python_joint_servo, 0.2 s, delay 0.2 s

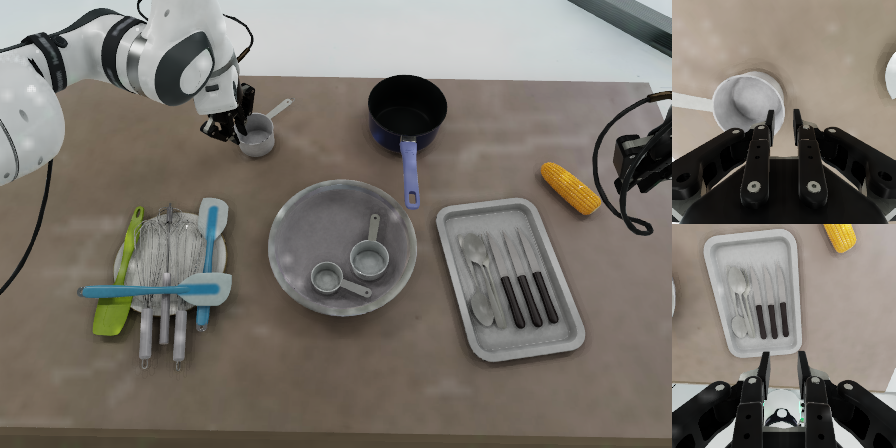R joints 12 -21 -8 -120 -4 100 2, 449 -386 314, 0 0 -100, 7 -100 0, 27. L joints 0 36 -26 -83 16 119 98, 699 212 78, 4 -3 -100, -84 54 -5, 23. Camera 143 -4 790, 45 1 -89, 3 -100 0
right.servo_j([0.206, -0.368, -0.147, -2.096, -0.063, 1.742, 0.028])
right.gripper.move(0.027)
left.servo_j([0.004, 0.624, -0.447, -1.448, 0.283, 2.082, 1.711])
left.gripper.move(0.023)

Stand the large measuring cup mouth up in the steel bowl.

left.servo_j([-0.001, 0.636, -0.442, -1.446, 0.285, 2.091, 1.707])
